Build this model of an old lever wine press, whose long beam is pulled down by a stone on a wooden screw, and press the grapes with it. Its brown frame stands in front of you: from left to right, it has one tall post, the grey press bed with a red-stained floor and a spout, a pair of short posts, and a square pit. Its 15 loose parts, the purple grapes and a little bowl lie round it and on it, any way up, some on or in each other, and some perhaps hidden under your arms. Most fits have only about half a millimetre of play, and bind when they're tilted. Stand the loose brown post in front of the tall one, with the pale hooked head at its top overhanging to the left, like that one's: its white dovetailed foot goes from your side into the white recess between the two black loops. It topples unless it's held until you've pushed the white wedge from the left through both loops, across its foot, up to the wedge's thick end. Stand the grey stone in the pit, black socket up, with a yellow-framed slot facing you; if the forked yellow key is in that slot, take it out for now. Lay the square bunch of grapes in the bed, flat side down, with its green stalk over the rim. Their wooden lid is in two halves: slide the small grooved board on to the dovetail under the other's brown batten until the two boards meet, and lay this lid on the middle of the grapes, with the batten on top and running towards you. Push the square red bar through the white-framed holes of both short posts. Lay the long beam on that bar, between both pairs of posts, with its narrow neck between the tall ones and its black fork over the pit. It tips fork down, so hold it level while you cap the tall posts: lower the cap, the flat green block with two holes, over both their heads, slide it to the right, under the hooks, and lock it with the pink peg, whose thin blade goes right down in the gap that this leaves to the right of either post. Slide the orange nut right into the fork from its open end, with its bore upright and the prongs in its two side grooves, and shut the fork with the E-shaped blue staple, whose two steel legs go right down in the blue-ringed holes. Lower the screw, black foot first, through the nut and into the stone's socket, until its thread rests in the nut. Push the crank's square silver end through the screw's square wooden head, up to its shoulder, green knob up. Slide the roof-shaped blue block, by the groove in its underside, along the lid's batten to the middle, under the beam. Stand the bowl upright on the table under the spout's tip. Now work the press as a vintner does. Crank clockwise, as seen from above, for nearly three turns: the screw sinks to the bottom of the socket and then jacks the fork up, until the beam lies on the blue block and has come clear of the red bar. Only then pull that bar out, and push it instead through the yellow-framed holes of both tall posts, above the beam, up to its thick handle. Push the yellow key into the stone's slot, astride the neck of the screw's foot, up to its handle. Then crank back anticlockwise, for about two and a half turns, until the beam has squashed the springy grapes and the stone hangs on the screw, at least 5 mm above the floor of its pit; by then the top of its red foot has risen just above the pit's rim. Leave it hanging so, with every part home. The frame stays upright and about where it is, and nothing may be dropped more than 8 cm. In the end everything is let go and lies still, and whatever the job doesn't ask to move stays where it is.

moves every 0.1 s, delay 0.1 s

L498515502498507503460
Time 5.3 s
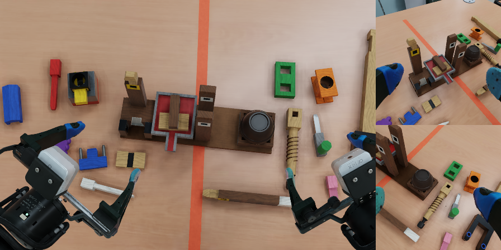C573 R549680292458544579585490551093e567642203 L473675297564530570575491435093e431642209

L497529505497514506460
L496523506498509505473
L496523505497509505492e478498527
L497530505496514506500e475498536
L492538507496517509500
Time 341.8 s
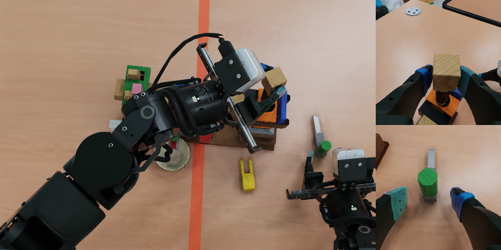C573 R561722303487547587599502514043e559659226 L532678322588532536541491409024e453661259

L500510498
L500510498e497498502
L500510498e497498503
L499510499
L498507500
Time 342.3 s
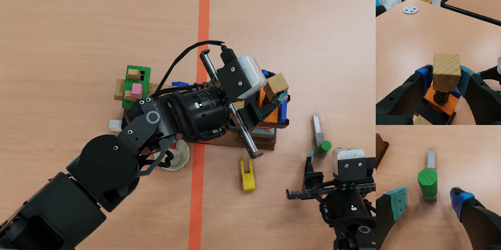C573 R561722303487547587599502514043e559659226 L533681321588532535540491409024e452661260

L498504500
L498502500
L498502500
L498502500
L498502500
L499502500
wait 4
L500503500
L500505499500500499500
L500506499
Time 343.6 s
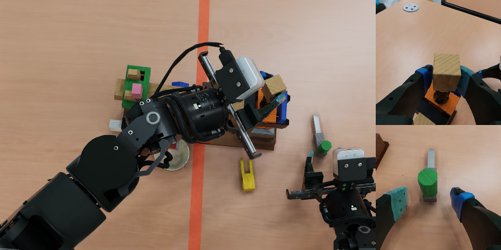C573 R561722303487547587599502514043e559659226 L533683322588532536541490409024e452661260

L500506499501501499500
L501505499
L501505499501501498500
L501503499
hold
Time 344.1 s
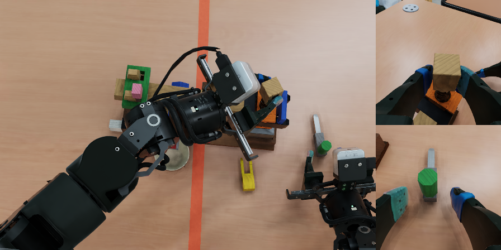C573 R561722303487547587599502514043e559659226 L532686322589530535540491409024e452661260

hold
L502499499
L502499499
hold
L500499500500500500514
L500499500500500500512
L500499500500500500507
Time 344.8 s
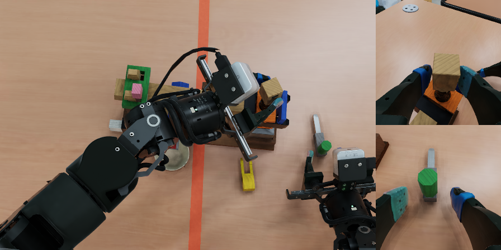C573 R561722303487547587599502514043e559659226 L532686322589530535540491409032e452661260

hold
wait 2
R499504506 L493498498
R498508512 L486496495
R497508514 L482496492
R498507513 L482496492
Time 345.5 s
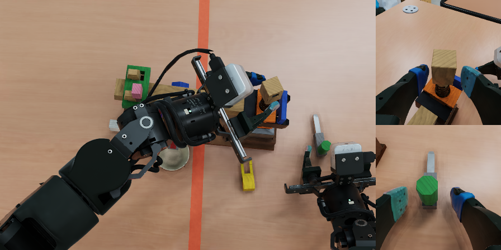C573 R560724306487547587599501514043e558660230 L529684320589529535539491408035e450661259

R498505508500500499500 L490497494
R499504506 L496499498
R499503502500500500460
R500501501500500500460
R500500499500500500471
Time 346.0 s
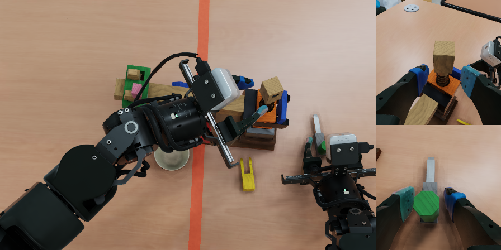C573 R560726310488547587599500514022e557661234 L526683319589530535539492408035e446660256

R500500499500500500486
R500501499500500500486
R500501499500500500486
R501495499
R502491499
R503492499
R505493499
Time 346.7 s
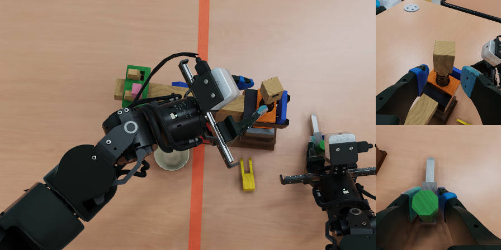C573 R559724310487547587599501515014e558661233 L526683319589530535539491408035e446660256

R504493499
R504492500
R504492500
R504491500
R504494499 Le496498504
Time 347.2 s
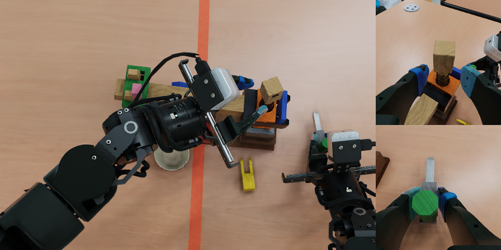C573 R559720310487547587599501515014e559660230 L526683319589530535539491408035e446660256

R504497499 Le496498504
R504499499
R504499500 L501498501
R504499500 L501498501
R503500500
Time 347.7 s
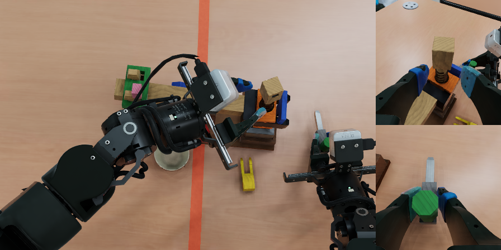C573 R560719310487547587599501514014e559660229 L525684318589530535539491408035e445660257

hold
hold
hold
hold
hold
R496485497500498500490 L498503506500498499465
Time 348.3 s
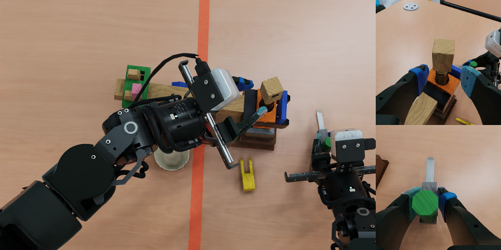C573 R560719310487547587599500514014e560659228 L526684318589530535539491408035e445660257

R492471495500496500490 L497506512501497498465
R492469496501496500490 L496508512501497499479
R491468496500496500490 L497508511
R490466494500495500490 L497507511501498500500
R490464495501494500490 L496508511
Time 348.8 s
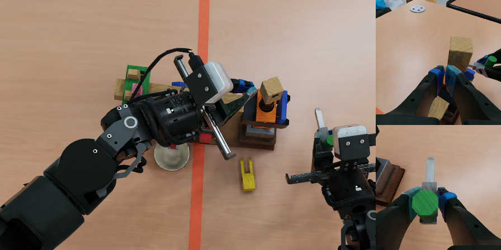C573 R557705307482548586598501521015e564655220 L524686324588527539543491410000e447660259

R490465495500495500490 L501507509500498500500
R489464494500495500490 L505505508
R489465495501495501490 L508503505
R487467493500494501490 L508503505
R485467491500494500490 L510503504
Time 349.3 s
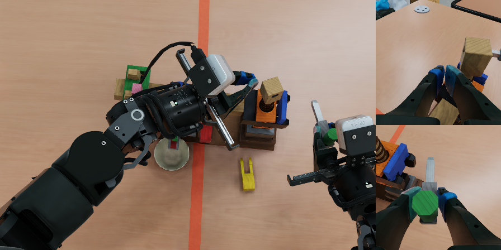C573 R552689305474549583596502529015e568650214 L526688327587527540544491411000e450660261

R485468491500495500490 L511502504
R483479490500496500490 L506502502
R482488490501496500490 L502501500
R483494490500497500490
R485496491499497501490
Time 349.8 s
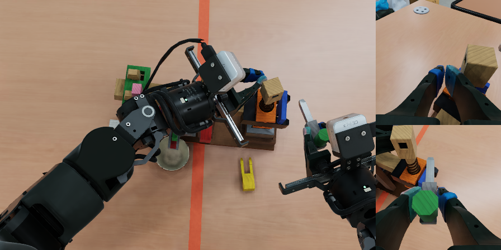C573 R546679301469548582594501535015e570646211 L529688328588526540544491411000e452660262

R487497493 L500502500
R491498495 L500502500
R492500499
R492501502499499500490
R491501504
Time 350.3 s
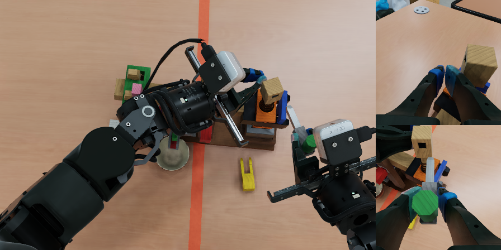C573 R541679299467550580593502538015e570646210 L529688328588527540544491411000e452660262

R492499506
R492500505
R495500503
R497500501
hold
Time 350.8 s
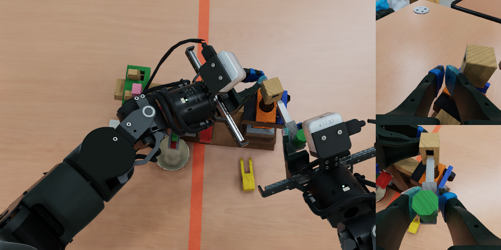C573 R539678301466549580592502538015e568648212 L529688328588527540544491411000e453660262

hold
R497500503501502500490 L500500498501501500500
R496501505501504500490 L500499497501502500500
R496501503 L501500497500503500500
R498501501 L502500496
hold
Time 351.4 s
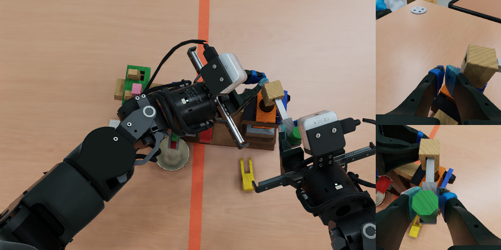C573 R538678302469548582594501535015e567650212 L529688327588527538542492410000e453660263

hold
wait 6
R499501500503501501490
R498503499506503502490
R497504500504503502490
R497503502
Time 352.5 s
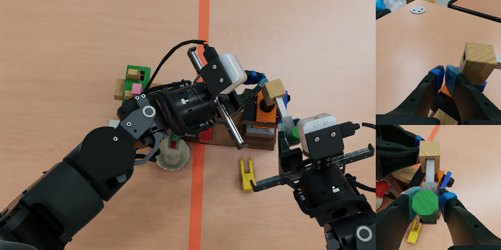C573 R537679302470544585595501533015e565650212 L529688327588527538542492409000e452660263

R498500505
R499500505
R499500505
R498500505
R498500503
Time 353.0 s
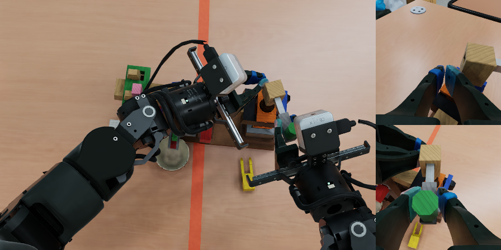C573 R536679304471543585595501532015e564651213 L529688327588527538542492409000e452660263

hold
hold
hold
R500500502
R499500504
R498500505
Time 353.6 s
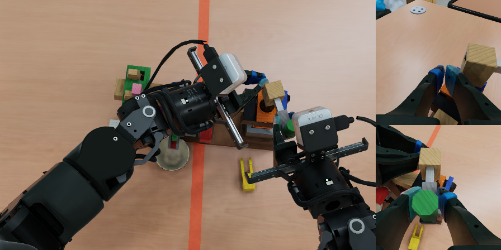C573 R536679305471543585595501532015e564652214 L529688327588527538542492409000e452660263

R498500505
R498500505
R498500504
R498500504500501500490
R497500505
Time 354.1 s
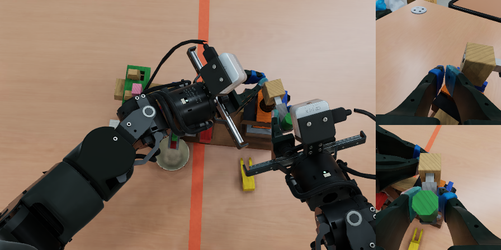C573 R535679308472543585595501531015e563654216 L529688327588527539542492410000e452660263

R497500506
R497500506
R498500503 L502500498
R498501502 L502500497
R498501501 L502500497
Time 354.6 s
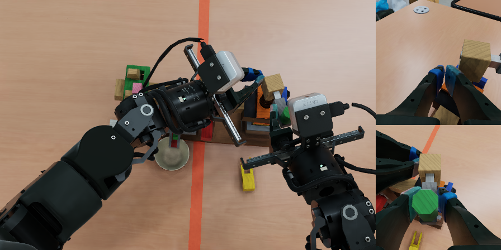C573 R535679309473544586595501530015e562655218 L528688328588527540543493410000e452659263

L502500497
L502500497
L502500497
L502500497
L502500498
L502500498
L502500498
L502500497
L502500498
L502500498
R499499501499500500509 L502500501500501500509
R499498501498501499500 L503500504500500500500
R499497501498501499500 L503500506500498500500
R498497500 L502500505
R496498500 L500500504
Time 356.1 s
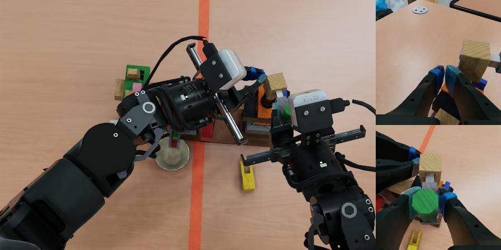C573 R536679310476546585596500528015e562655219 L529688329588527539542492410000e453659264

R496499500 L499499504
R497499500 L499499504
R497499499 L499499504
R497499499 L499499504
R497500499 L499499504
R497500499 L499499503
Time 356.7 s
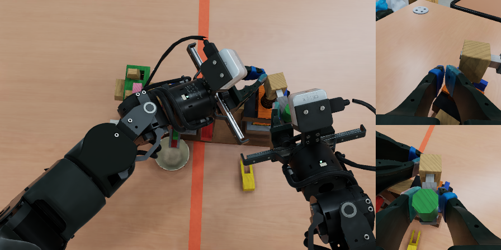C573 R536679310476546585596500528015e562656219 L529688329588527540543492410000e453659264

R498500499 L499500502
hold
hold
hold
L502501499
L505501497
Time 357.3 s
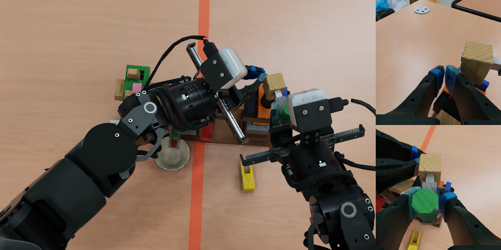C573 R535679310475546585596500528015e562656219 L529688329587527540544492410000e453659264

L506501497
L505501496
L504501496
R500501502 L504501495
R501502504499501499500 L503501496
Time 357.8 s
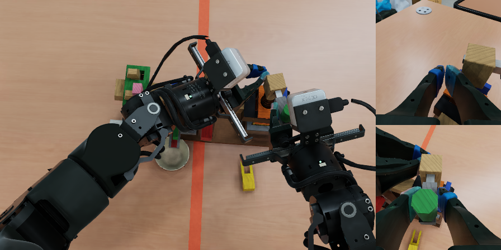C573 R535679310475546585596500528015e562656219 L530688330587527542545493411000e454659264

R501502505 L503501496
R500500505 L502501496
R500500504 L502501497
R500500502 L501501497
L501501498
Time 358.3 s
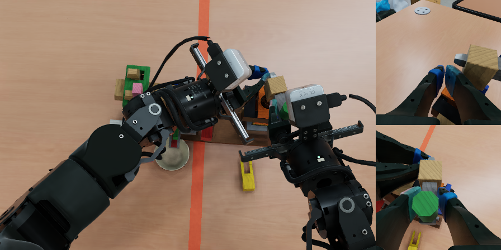C573 R535679311475547585596500528015e562656220 L530688329587527541544493411000e454660264

L501501498
hold
hold
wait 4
R501499501501500500518 L500500499499500500490
R501499501501500500518
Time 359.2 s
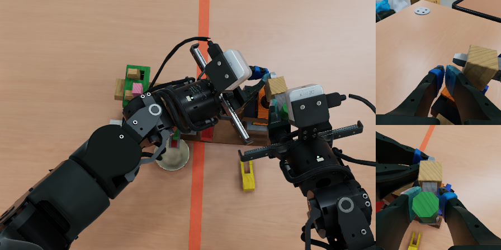C573 R535679311475547585596500528022e562656220 L531688328588527540543492410000e454660263

R502499501501500500511 L498500502
R503500501 L497501504
R503500501 L498501503
R502500500 L498500503
L498500503
